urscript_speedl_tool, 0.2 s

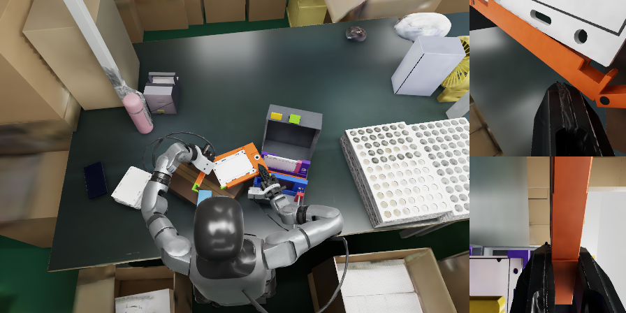R 71 952 466, -42 0 91, 0 -100 0, 14. L -112 953 521, 56 75 36, -53 65 -54, 0. Camera 1120, -2 88 47, 100 2 0

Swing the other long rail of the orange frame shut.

speedl(in_tool([0.000, 0.000, 0.000, 0.00, 0.00, 0.00]), a=5) # right
rq_move(255) # right
speedl(in_tool([0.018, 0.009, -0.004, -0.01, 0.04, 0.06]), a=5) # left
rq_move(255) # left
